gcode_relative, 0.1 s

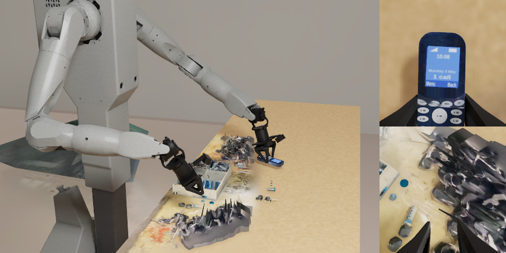R 561 -265 109, 45 34 -82, 60 -80 0, 29. L 704 260 39, 36 -13 -93, -31 -95 1, 46. Base. Camera 1059 -1594 874, -35 87 -34, 93 37 0

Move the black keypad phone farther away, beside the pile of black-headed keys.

T2 G91 G1 X4.6 Y-0.2 Z1.2 A0.1 B-0.2 C-0.3 S35.6
